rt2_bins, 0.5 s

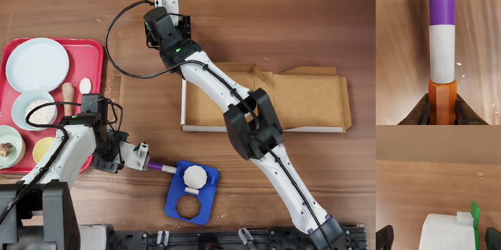R 613 96 74, 84 8 -53, 8 -100 -3, 77. L 217 215 38, -6 -23 -97, -97 26 0, 18. Camera 45 44 905, 29 0 -96, -2 -100 -1

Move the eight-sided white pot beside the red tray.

0 127 127 125 127 130 127 50 129 129 128 128 128 129 255
